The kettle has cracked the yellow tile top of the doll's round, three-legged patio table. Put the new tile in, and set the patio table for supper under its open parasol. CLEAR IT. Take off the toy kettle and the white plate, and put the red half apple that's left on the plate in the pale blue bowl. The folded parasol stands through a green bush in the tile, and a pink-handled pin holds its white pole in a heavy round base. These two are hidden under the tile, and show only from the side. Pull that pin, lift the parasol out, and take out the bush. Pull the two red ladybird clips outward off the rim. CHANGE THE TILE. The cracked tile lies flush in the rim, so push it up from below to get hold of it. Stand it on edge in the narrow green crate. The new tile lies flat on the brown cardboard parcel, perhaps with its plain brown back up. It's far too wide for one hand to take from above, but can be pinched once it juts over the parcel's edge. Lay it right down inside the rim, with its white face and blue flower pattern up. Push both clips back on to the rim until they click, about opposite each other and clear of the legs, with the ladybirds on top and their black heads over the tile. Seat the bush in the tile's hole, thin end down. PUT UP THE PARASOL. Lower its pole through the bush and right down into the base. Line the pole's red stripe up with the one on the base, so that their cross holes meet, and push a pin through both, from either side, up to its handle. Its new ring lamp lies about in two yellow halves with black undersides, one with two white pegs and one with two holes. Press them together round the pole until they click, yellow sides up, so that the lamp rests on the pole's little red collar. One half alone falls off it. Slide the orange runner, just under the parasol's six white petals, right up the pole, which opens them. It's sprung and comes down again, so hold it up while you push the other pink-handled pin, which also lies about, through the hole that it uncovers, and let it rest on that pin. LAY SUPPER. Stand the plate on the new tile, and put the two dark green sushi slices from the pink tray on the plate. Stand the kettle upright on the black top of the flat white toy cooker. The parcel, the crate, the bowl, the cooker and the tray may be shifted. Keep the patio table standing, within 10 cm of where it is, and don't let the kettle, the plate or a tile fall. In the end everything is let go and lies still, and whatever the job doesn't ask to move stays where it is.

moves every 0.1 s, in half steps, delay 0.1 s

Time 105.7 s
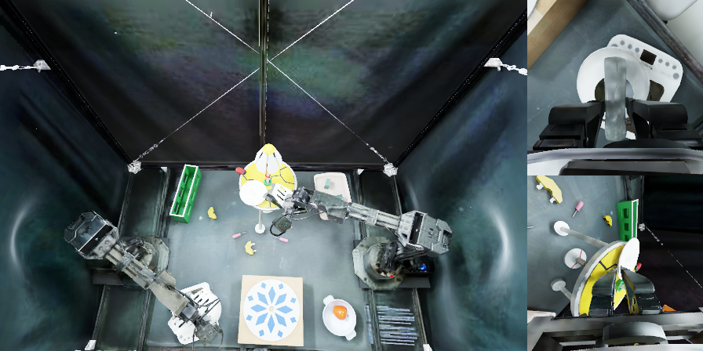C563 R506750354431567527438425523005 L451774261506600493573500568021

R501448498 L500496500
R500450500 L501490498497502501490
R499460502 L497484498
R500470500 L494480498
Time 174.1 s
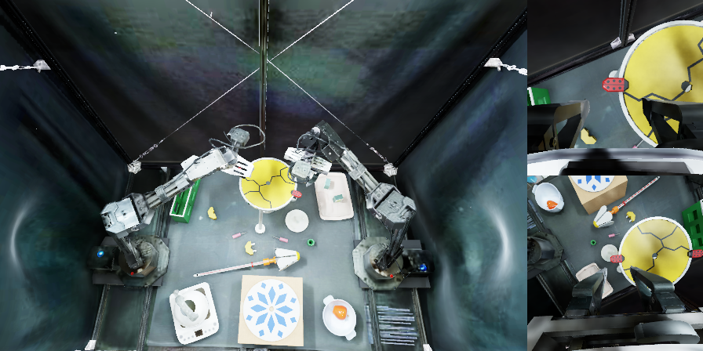C563 R536735361483591461410501544047 L482735376516591538409499540057

R497500486502498501508 L499504502
R498502484 L499504502
R498500484
R499498483502496504500 L500508500
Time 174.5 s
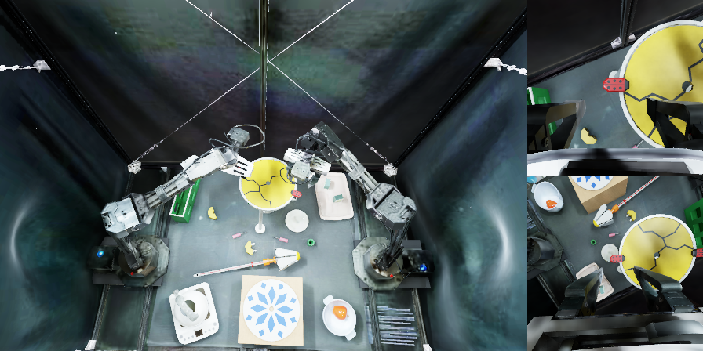C563 R537737361483591461410503544058 L482735376516591537408499540063

R498498482502496504500 L499510502
R498498482 L497512501
R496500481 L497518501
R498502482 L497520501498502503500
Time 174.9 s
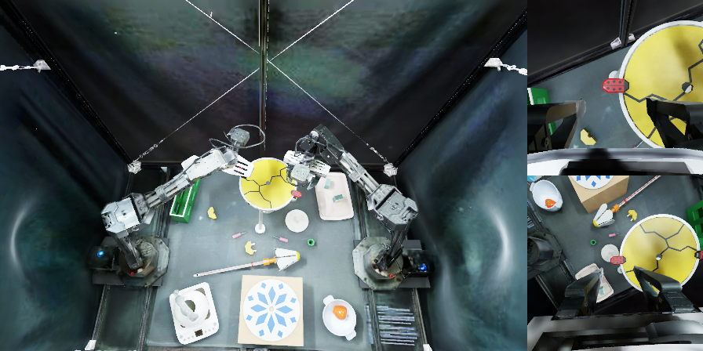C563 R536740360484591461410503544058 L482736376516591538409499540063

R498500482 L496518502
R497500483 L496520502
R498500484 L497522505
R498500482 L495520504
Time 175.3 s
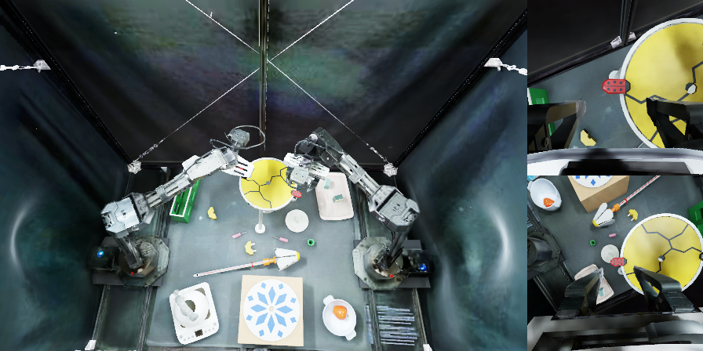C563 R536742359484591461410503544058 L482738377516592537409499540063

R498500482 L498520503
R497500483 L497522505
R497500483 L498522503497500501500
R497502483 L497522505
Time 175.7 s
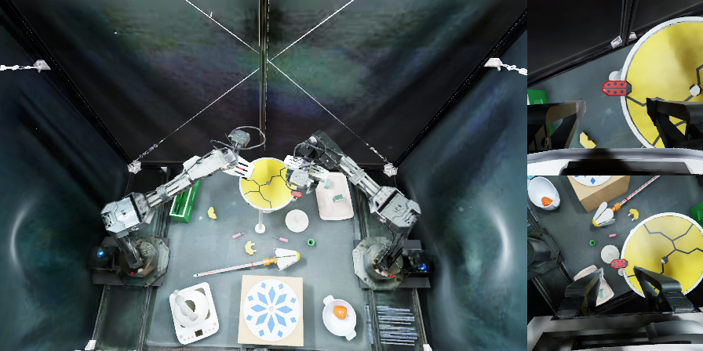C563 R536745358484591461410502544058 L482741377516592537409500540063

R497502483 L497522505
R497498483 L495522504
R497498483 L498524503
R497500483 L497524505
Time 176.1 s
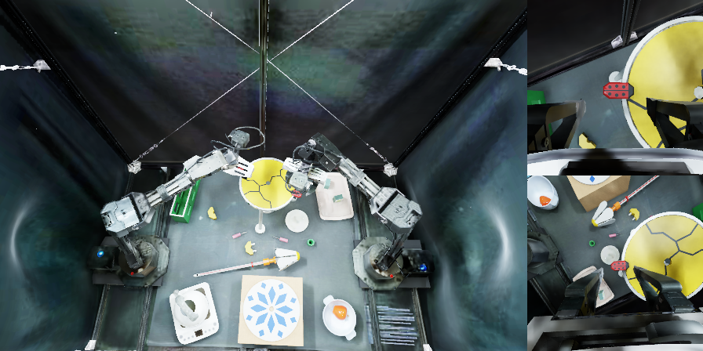C563 R536747358484591461410502544058 L482743379516592537408500540063

R498500484 L498522503
R497500486 L498524503
R496500488 L497524505
R496498488 L497524505
